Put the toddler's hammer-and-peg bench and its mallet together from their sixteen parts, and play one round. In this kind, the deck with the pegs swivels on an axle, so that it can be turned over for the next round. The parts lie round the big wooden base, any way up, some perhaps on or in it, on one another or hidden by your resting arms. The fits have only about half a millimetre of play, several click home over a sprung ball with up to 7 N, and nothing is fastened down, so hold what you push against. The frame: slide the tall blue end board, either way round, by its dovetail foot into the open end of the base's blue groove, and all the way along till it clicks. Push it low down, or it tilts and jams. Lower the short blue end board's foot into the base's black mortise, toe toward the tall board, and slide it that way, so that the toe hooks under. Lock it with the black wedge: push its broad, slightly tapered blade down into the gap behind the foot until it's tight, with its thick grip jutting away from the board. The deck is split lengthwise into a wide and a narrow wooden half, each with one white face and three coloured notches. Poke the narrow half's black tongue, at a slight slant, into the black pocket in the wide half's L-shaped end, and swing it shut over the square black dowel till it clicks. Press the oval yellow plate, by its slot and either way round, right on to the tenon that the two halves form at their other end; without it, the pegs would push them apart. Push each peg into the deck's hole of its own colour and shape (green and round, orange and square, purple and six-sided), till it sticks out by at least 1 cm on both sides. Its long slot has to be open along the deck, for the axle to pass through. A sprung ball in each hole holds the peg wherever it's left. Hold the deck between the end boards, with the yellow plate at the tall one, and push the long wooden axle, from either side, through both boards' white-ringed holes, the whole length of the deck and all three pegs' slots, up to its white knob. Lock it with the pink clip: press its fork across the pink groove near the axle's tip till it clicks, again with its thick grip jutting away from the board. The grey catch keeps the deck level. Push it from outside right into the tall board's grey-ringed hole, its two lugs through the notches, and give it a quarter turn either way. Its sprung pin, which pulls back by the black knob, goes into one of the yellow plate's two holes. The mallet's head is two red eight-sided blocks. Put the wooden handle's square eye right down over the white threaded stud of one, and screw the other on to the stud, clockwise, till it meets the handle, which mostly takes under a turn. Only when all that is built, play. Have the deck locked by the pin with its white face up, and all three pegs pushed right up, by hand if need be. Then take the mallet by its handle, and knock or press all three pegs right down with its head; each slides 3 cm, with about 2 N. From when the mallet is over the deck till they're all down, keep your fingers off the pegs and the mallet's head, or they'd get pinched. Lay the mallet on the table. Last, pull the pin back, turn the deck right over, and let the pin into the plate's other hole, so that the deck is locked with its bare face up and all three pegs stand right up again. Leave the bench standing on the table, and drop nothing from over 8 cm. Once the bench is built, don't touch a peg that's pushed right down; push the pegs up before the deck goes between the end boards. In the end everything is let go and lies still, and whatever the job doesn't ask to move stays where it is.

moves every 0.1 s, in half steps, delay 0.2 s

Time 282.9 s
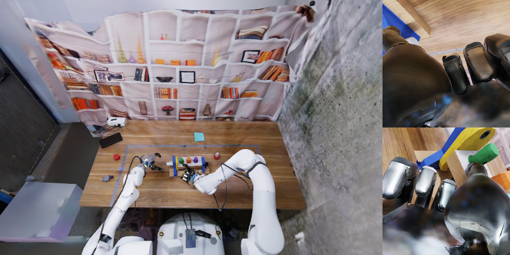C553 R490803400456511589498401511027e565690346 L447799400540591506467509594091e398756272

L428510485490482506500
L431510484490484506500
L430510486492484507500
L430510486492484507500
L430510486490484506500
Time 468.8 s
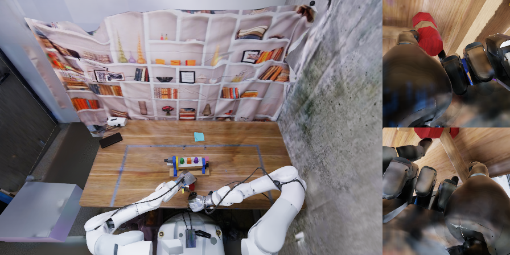C553 R506818344494597525598501522030e608699329 L503812366503600501543498590038e397747292

R501482498
R501486498
R501486498
R501484498
R501484498
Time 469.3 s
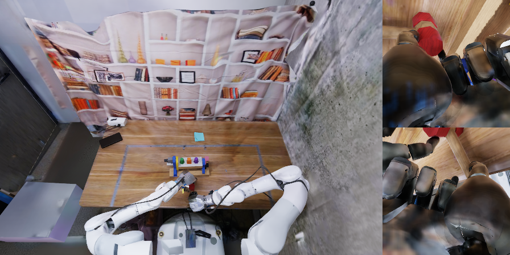C553 R506814344494597525598501522030e609696328 L503812366503600501543498590038e397747292

R503484499
R503486499
R502492501
hold
hold
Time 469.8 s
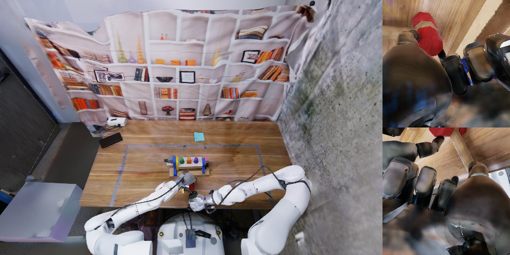C553 R506811343493596525598501522030e611694327 L503812366503600501543498590038e397747292

hold
R509486484
R519472470
R514476476
R504490493
hold
